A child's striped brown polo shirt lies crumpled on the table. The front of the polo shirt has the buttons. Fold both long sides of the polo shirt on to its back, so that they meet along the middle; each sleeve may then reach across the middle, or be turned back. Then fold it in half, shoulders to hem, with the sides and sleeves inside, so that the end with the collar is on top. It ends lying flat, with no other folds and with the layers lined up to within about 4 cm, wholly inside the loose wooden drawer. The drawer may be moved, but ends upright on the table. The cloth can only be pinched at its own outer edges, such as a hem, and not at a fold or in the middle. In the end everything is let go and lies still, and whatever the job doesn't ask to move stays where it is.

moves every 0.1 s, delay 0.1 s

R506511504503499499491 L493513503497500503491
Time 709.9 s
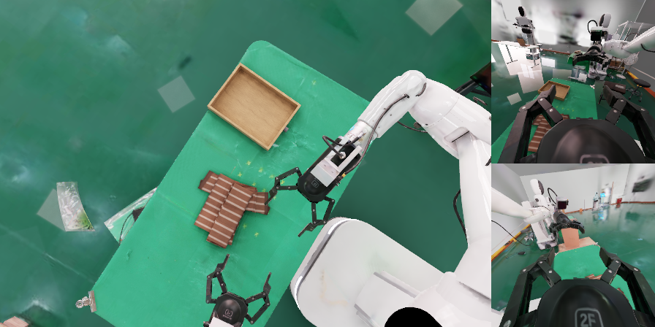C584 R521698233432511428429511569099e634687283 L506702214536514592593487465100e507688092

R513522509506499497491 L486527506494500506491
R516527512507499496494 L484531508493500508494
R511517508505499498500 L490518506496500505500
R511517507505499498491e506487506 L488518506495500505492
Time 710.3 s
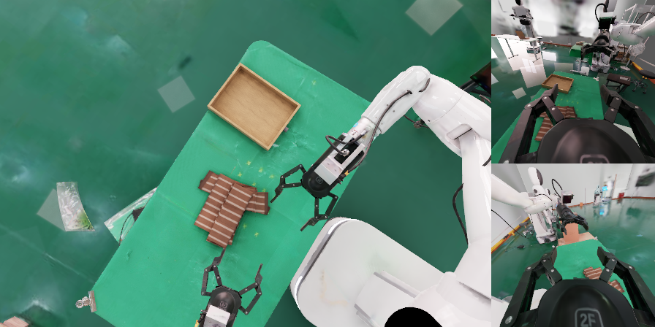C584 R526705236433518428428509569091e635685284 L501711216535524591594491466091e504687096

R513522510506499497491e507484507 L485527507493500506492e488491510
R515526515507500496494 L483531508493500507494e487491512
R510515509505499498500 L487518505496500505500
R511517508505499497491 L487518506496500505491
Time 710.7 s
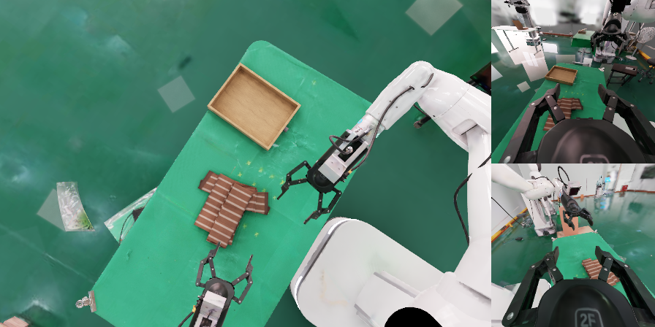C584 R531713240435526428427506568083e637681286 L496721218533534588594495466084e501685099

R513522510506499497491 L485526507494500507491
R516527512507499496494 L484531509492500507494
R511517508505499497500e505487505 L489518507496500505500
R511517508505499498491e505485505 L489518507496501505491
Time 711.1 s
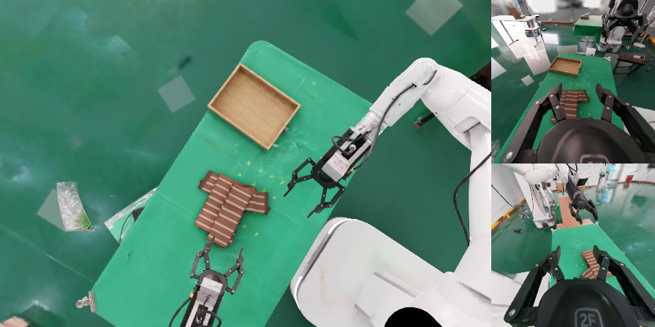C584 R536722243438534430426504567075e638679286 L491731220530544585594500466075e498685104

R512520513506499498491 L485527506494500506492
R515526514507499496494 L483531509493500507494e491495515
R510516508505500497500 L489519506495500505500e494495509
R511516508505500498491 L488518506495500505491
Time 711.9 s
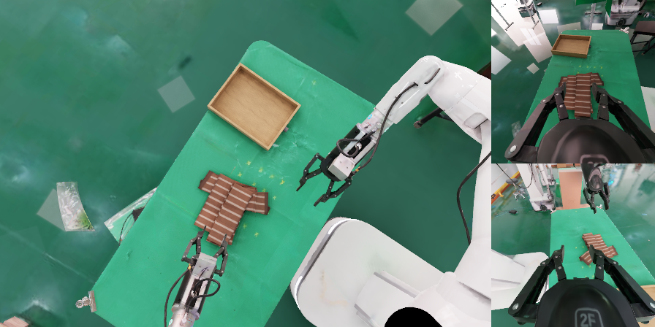C584 R546738250443549434424499565059e641673288 L480752225522562575593510465059e493684114

R512520511506499497492 L485527507494500506491
R517527512507499496494 L483532509492501508494
R511517508505499498500 L490518507496501505500
R511518507505499497491 L490517507496500504492
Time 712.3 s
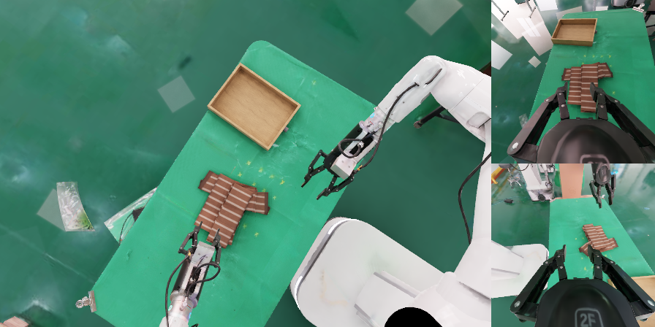C584 R551746254446556438423496564051e643672288 L474762227517570570592515463051e492684121

R514523510506499497491 L485526507494499506492
R518527512507499496494 L484531510493500508494
R512517508505499497500e504492501 L491519507495501505500
R511517507505499498491e503492501 L490519507495501504491
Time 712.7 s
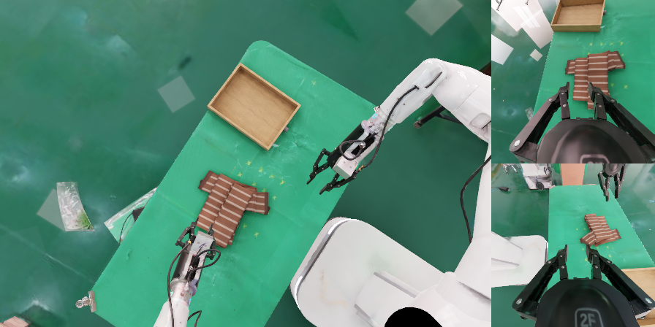C584 R556755257449563441422494562043e644671288 L469772229510577564591519462043e492685128

R512521511506499498491 L485526508494500506491
R516524512507499497494 L486529509494500507494
R512517507505499497500 L492518508496501505500
R510514506504499498491 L492515506496501504491
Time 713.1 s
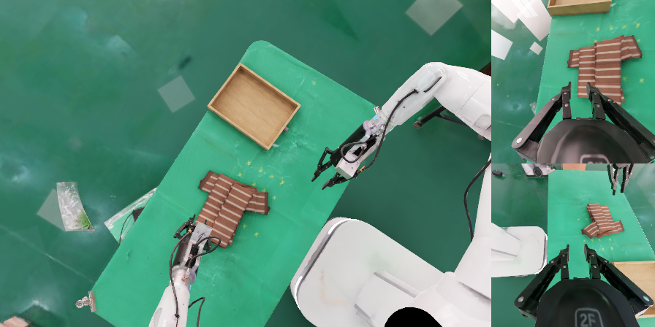C584 R560762261452569446420492560035e645669288 L464781231504582557589523460035e492685136

R509513506504499498491 L491515506496500504491
R510513506503499498494 L493514506497500504494
R507511505503500499500 L494511505498500503500
R506510504 L495510503498500502500
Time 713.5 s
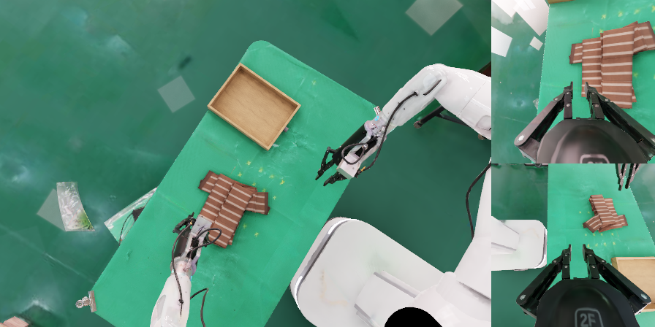C584 R563767263454573449420490559027e646669287 L460787233500585553587526459027e492686142

R506507502502499499500 L496508503498500502500
R505506503 L497506504
R504505503501500499500 L496506503499500501500
R503506503502500499500 L496506503498500502500
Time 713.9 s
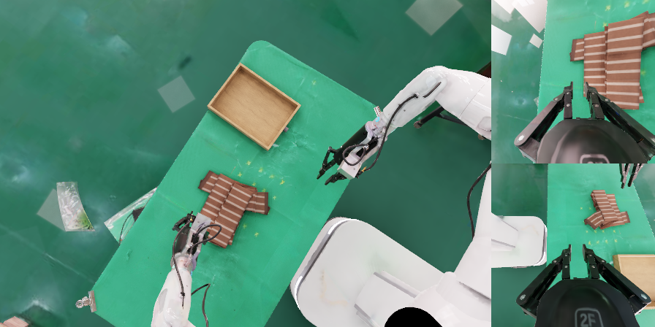C584 R565770264455574450419490558027e647669287 L459791233498586551587526458026e493686146

R504506502 L497505504
R504504501 L499503503
R503502501
hold
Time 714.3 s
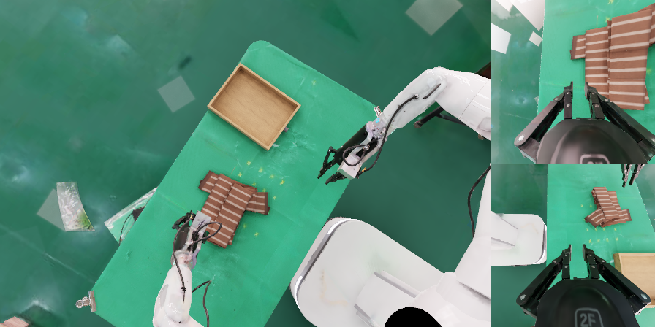C584 R566771265456575451419489558027e647669287 L458793234497587549586527458026e494686148

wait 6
L503510496497499502500
L506518493495499503500
L507518492495501502500
L504515494497500501500
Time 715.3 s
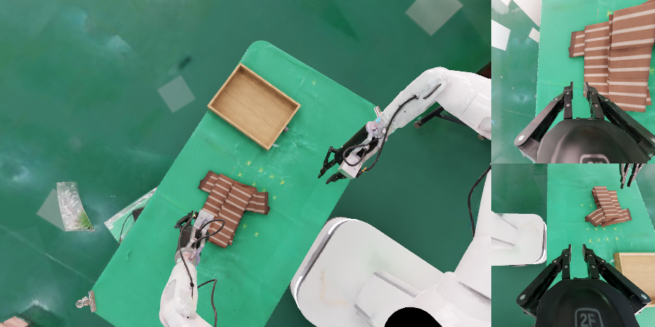C584 R566772265456575452419489558027e647669287 L459796233494589546586528458026e495687148

L503514497498499501500
L503515496
L503511497498500501500
L501508498
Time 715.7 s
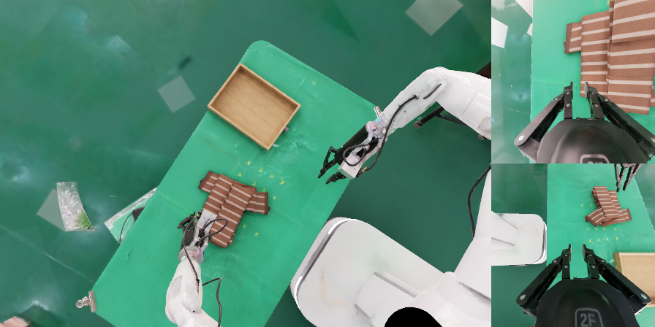C584 R566772265456575452419489558027e647669287 L459801232492590543586528458026e496689150

L501508500
L500509500
L501508501
L501508501
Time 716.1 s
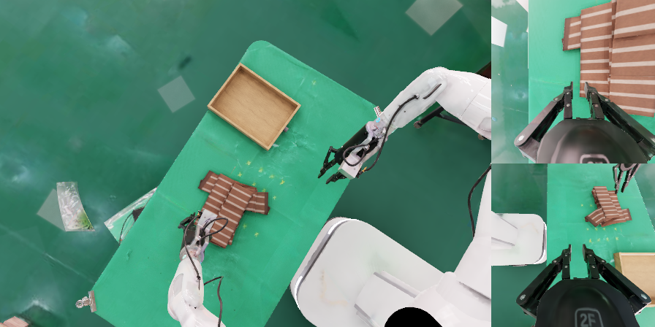C584 R566772265456575452419489558027e647669287 L459804232492590543586528457026e497690152

L501506500
L501503500500500499474
L501501500500500499474e499496503
L501499501500499500485
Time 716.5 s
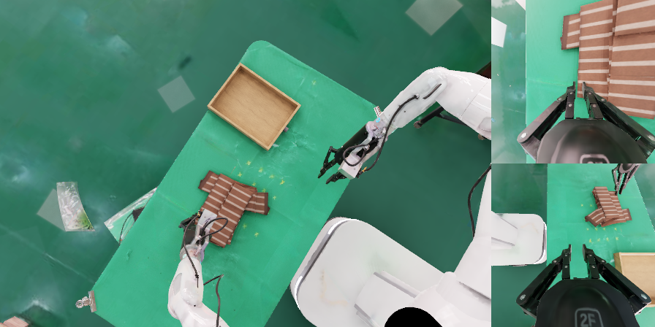C584 R566772265456575452419489558027e647669287 L459806232492590543586528457014e498690154

L499499500500500500489
L498501498499501500489
L502501498499499499489
L503498504e500501498
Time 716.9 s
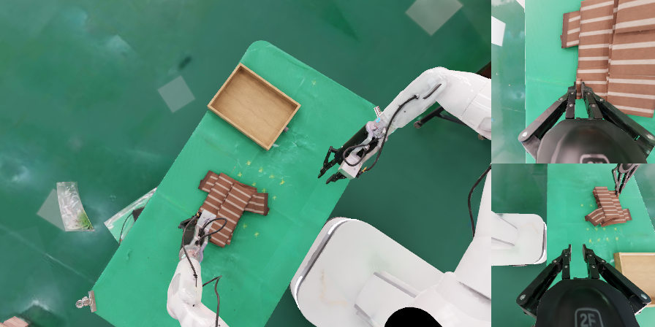C584 R566772265456575452419489558026e647669287 L459806232493590542586527457012e498689155

L499501498
L499502497
hold
hold
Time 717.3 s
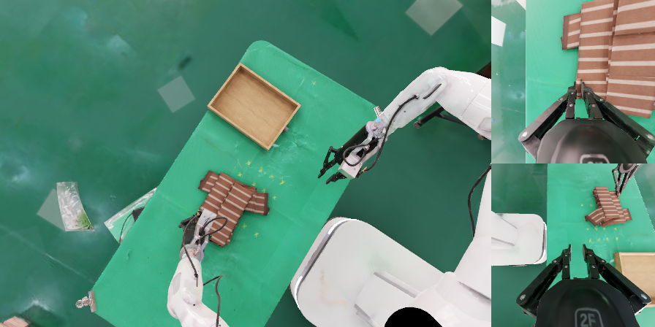C584 R566772265456575452419489558026e647669287 L459806232492590542586527457012e498689155

hold
hold
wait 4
L508479497499502499490
L515457495499503498490
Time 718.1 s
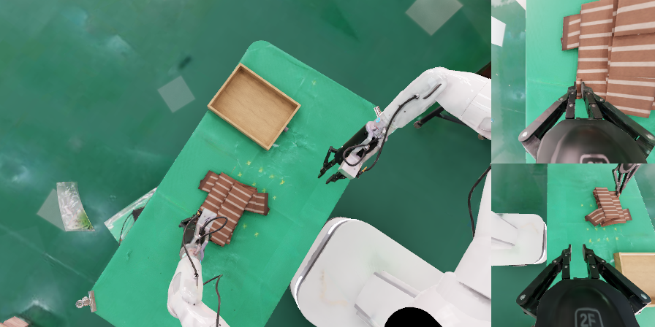C584 R566772265456575452419489558026e647669287 L460804232493590542587526457012e497688154

L513446491498505499490
L510448487497504498490
L510446490498505498490
L510446492499505499490
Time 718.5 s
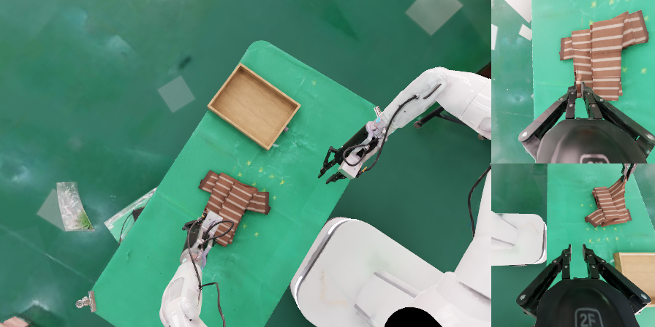C584 R566772265456575452419490558026e647669287 L467784230499592540585522452012e490680145

L506446490499507502490
L501447487500510504490
L494447484501512506490
L490448482501514508490
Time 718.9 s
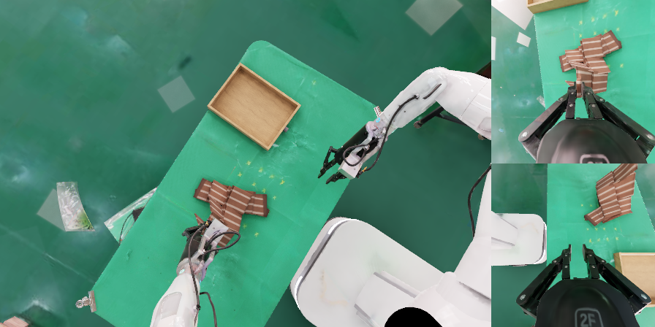C584 R566772265456575452419490558026e647669287 L470763226502592539577523441012e486669141

L488449481502515509490
L488449481502516509490
L487449480502515509490e496463477
L487448481502515509490e498461477
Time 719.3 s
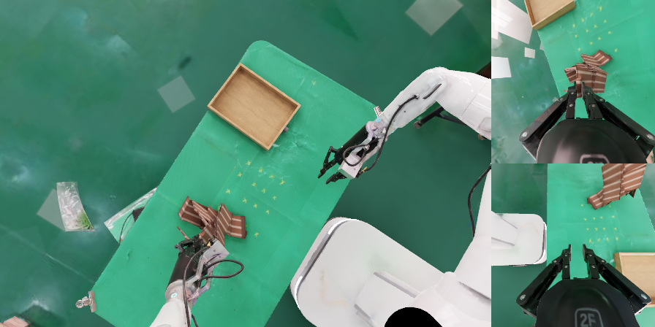C584 R566772265456575452419490558026e647669287 L467743218500591540558533425012e483658133

L486450479502515509490
L487453477502515509490
L488460474502514510490
L487465472502514510490e506475468
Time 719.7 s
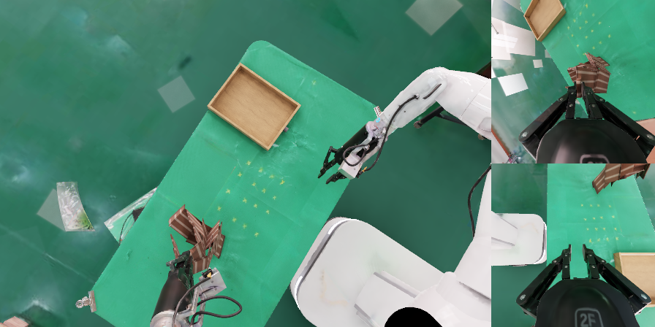C584 R566772265456575452419490558026e647669287 L463724210498590543534541415012e483645124

L488472468502514510490e509477465
L485472467502513511490
L486475465502514511490
L488477464501514511490
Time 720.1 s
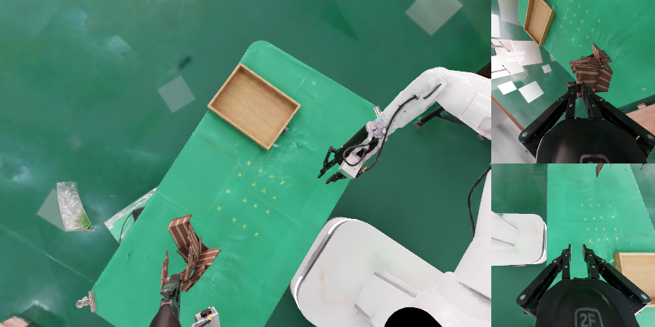C584 R566772265456575452419490558026e647669287 L458712198494589545507546411012e486638112

L489477464501513510490e514490467
L489476465502513510490e515488468
L487475466503513511490
L488476465502513511490
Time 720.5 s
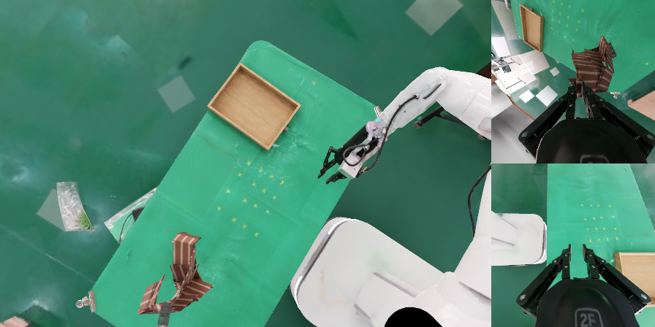C584 R566772265456575452419490558026e647669287 L454703184490587548480546413012e492635100

L489477465502513510490
L489476466502513510490
L488475466502513510490
L488473467502513511490
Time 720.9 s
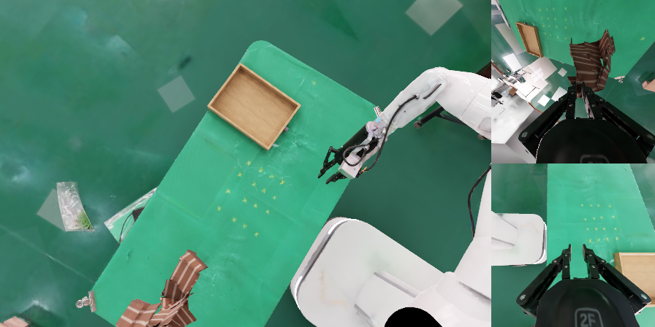C584 R566772265456575452419490558026e647669287 L451695169489585551454541421012e498630091

L491481481502507507490
L496490496
hold
hold
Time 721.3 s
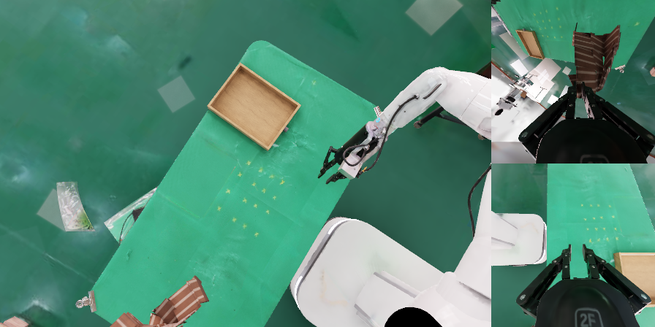C584 R566772265456575452419490558026e647669287 L448689163487583554444539427012e502625088

hold
hold
hold
hold
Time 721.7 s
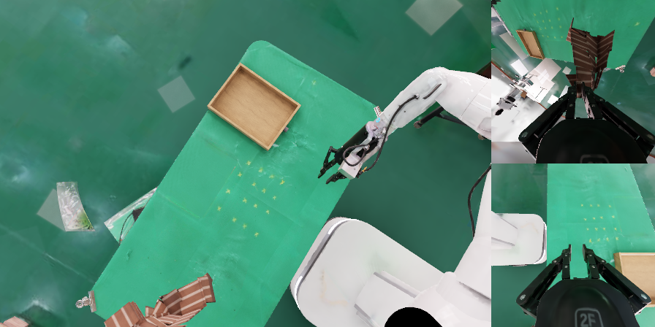C584 R566772265456575452419490558026e647669287 L448689163487583554444539427012e502625088

hold
hold
hold
hold
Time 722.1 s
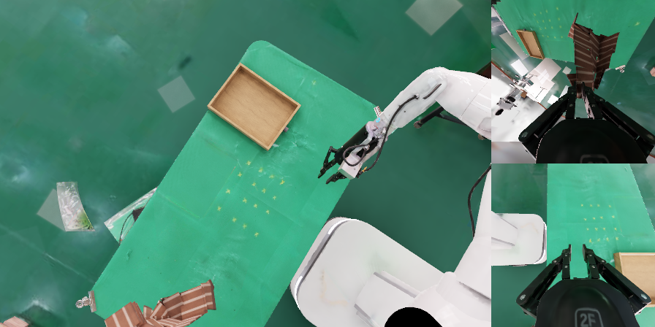C584 R566772265456575452419490558026e647669287 L448689163487583554444539427012e502625088

hold
hold
hold
hold
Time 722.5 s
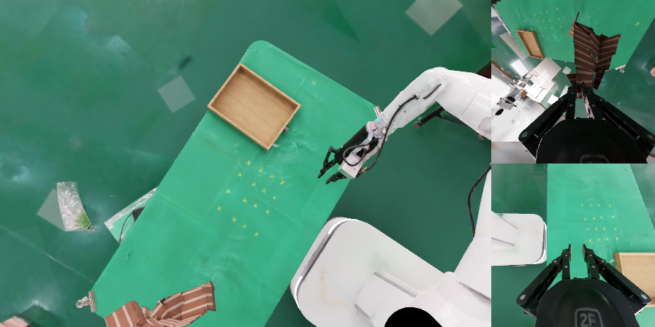C584 R566772265456575452419490558026e647669287 L448689163487583554444539427012e502625088

hold
hold
hold
hold
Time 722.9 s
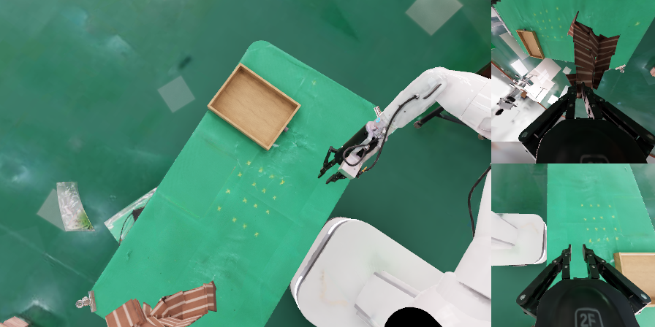C584 R566772265456575452419490558026e647669287 L448689163487583554444539427012e502625088

hold
hold
hold
hold
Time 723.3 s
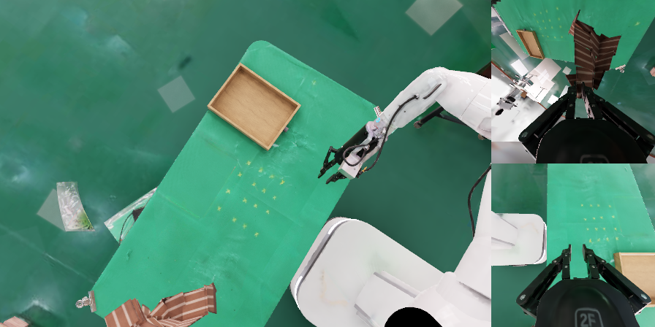C584 R566772265456575452419490558026e647669287 L448689163487583554444539427012e502625088

hold
hold
hold
hold
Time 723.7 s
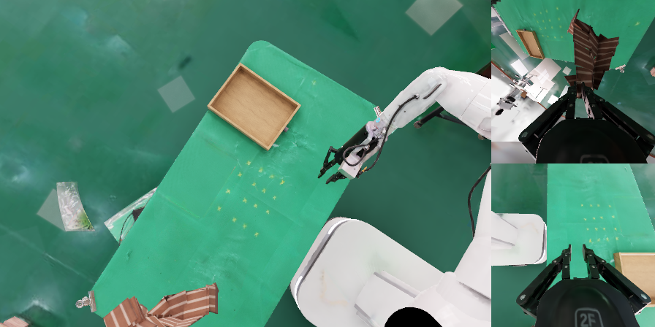C584 R566772265456575452419490558026e647669287 L448689163487583554444539427012e502625088

hold
hold
hold
hold
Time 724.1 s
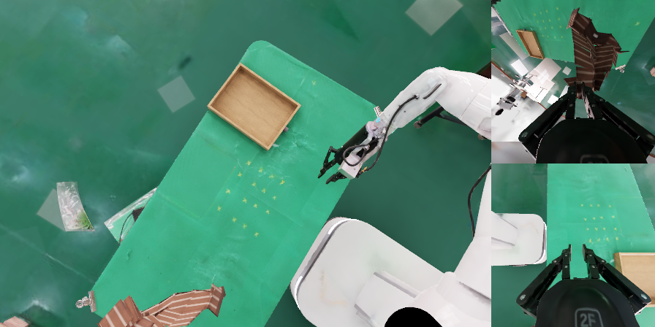C584 R566772265456575452419490558026e647669287 L448689163487583554444539427012e502625088

hold
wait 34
L507510509499501497490
L514520518497502495490
L518526521495503494490
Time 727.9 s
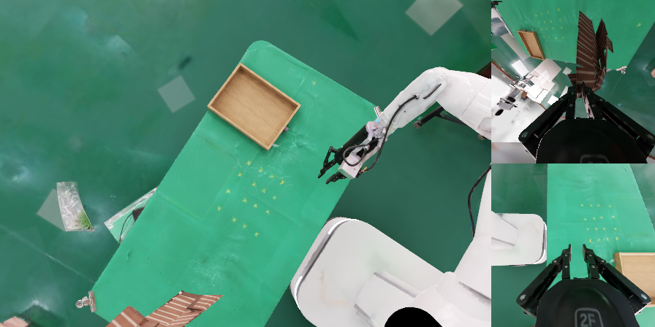C584 R566772265456575452419490558026e647669287 L450691165489584553445539427012e501625089

L511517513497503496490
L511516513497503496490
L515520518497502494490
L519524523496503494490
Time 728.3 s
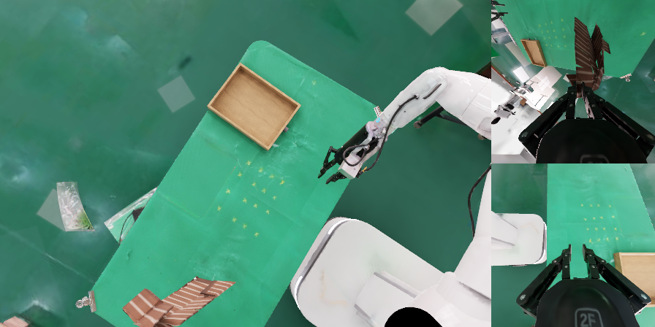C584 R566772265456575452419490558026e647669287 L455699172496587550445540427012e498625094

L512517514497502496490
L512515514498503496490
L515518519498503495490
L519521524497504494490
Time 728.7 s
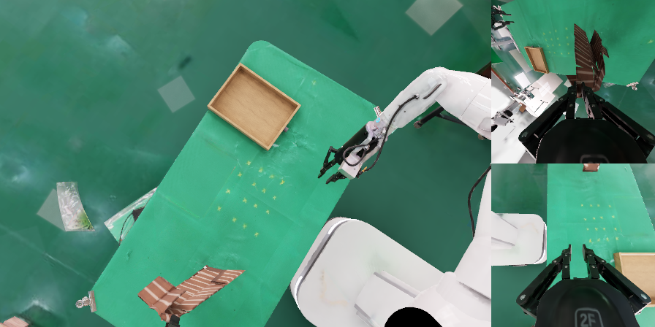C584 R566772265456575452419490558026e647669287 L460706179504588547445541427012e495625100

L512513516498502496490e495494517
L513512517498502496490e495493518
L515514521498503496490
L520518527498504494490
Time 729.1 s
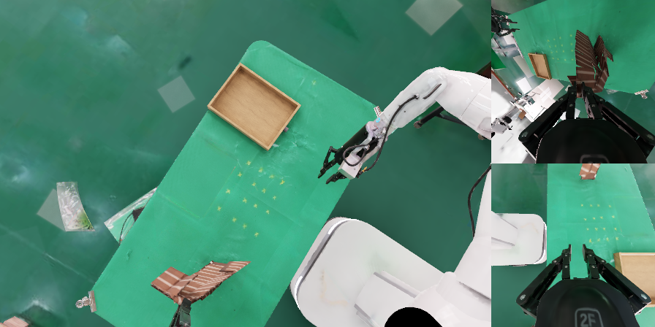C584 R566772265456575452419490558026e647669287 L466712187511589544445542428012e492624107

L513513515498502496490
L513512516498502497490
L515516522498503496490
L519519527498503495490
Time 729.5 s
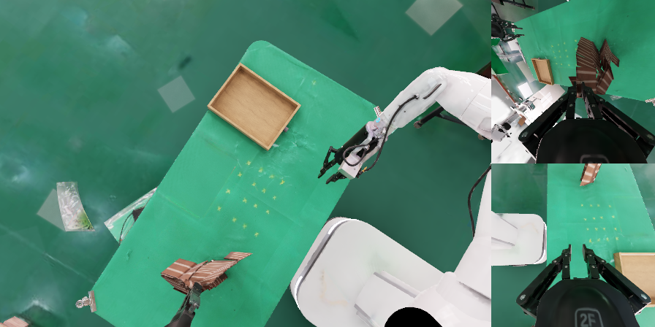C584 R566772265456575452419490558026e647669287 L472718195518589541445544429012e489625115

L513513516499502497490
L512513516499501497490
L514518521499501497490e497503521
L518521526499502496490e496505526
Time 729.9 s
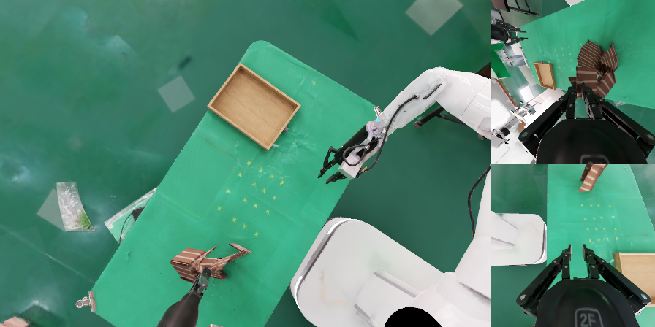C584 R566772265456575452419490558026e647669287 L477724204523589539445545429012e486627124

L512514515
L511515516499500498490
L513519520
L518523524498501498490
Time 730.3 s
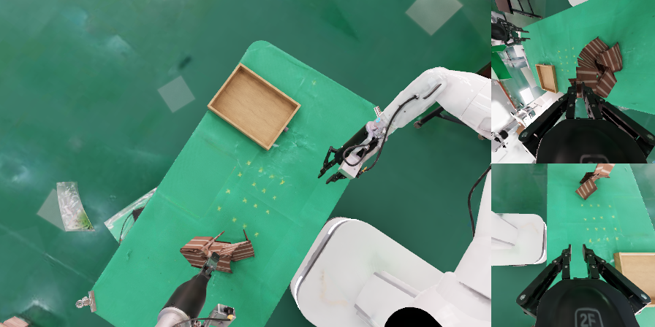C584 R566772265456575452419490558026e647669287 L482730212526588539447547429012e485629131

L511515514
L511516515499500498490
L512521520
L516525524500500498490
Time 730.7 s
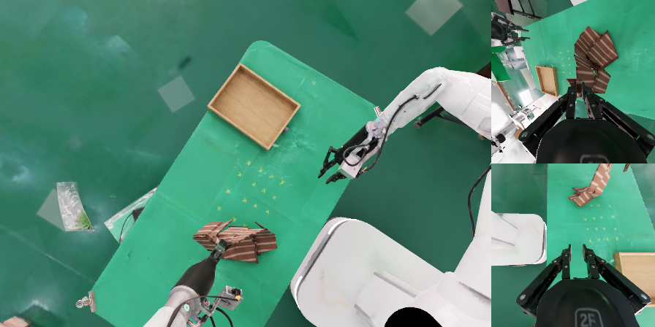C584 R566772265456575452419490558026e647669287 L487737220528588537448547429012e485633138

L510516513e499515511
L509517513500499498490
L510523517501498498490
L514529521
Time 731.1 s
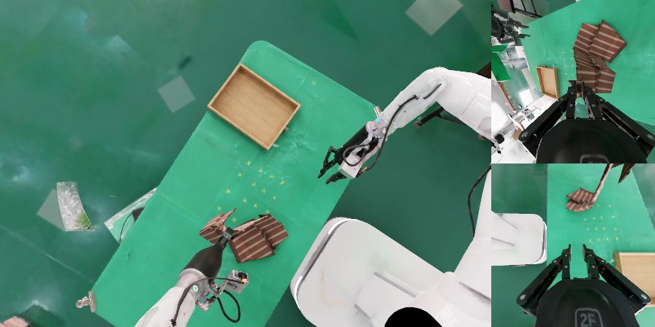C584 R566772265456575452419490558026e647669287 L491745227530588538449548429012e484639144

L510518513
L509518512501499499490
L509524516502498499490
L513530519502498499490
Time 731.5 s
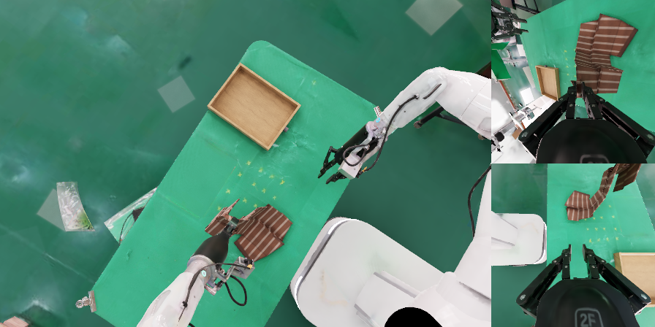C584 R566772265456575452419490558026e647669287 L494753234530587540451550429012e484644148

L509520512
L509520511501500499490
L509526515502499500490
L513531518503498499490e504530507
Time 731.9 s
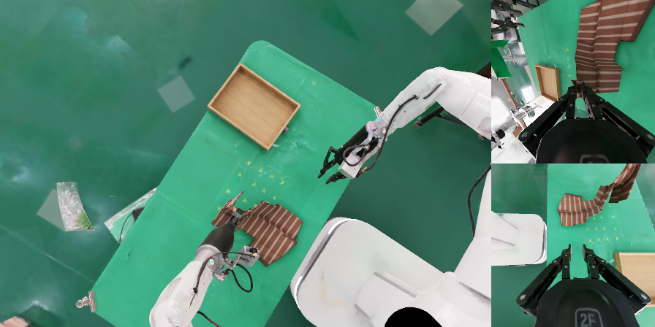C584 R566772265456575452419490558026e647669287 L498762240530585543453552429012e485651151

L509520510e503522503
L507521509502499500490
L507526515503498501490
L511533516504498500490
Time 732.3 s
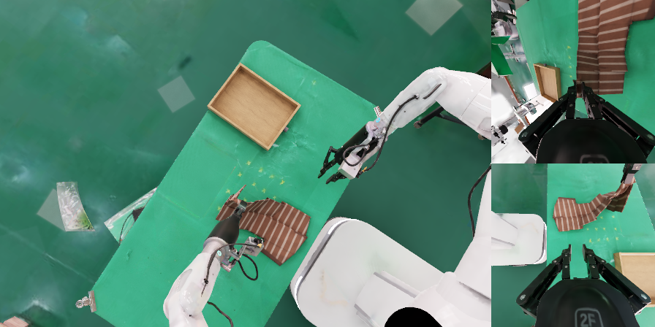C584 R566772265456575452419490558026e647669287 L500771246528583547454555430012e486660152

L509522508
L507522508502499500490
L506527514504498501490
L509532513505498501490
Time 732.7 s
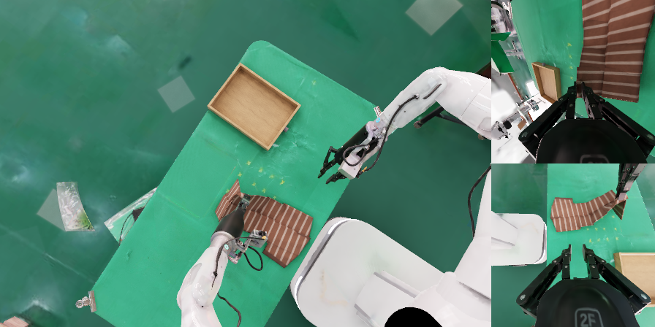C584 R566772265456575452419490558026e647669287 L503781251527581552455558432012e488668154

L508523507503499501490
L506518506502499500490
L504517507502499500490e509523499
L505517506502499500490e510523498
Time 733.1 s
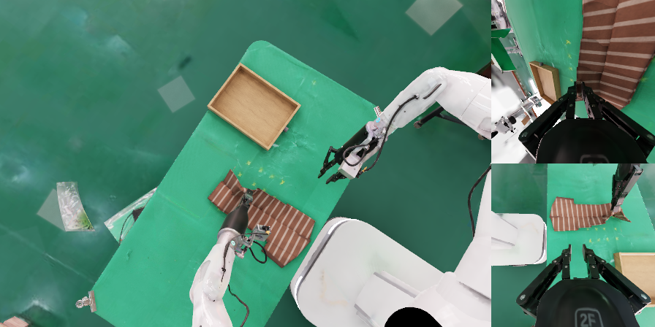C584 R566772265456575452419490558026e647669287 L505790255524579556455561434012e491677154

L506515503
L505512503501499500490
L504509503
L504508502501500500490
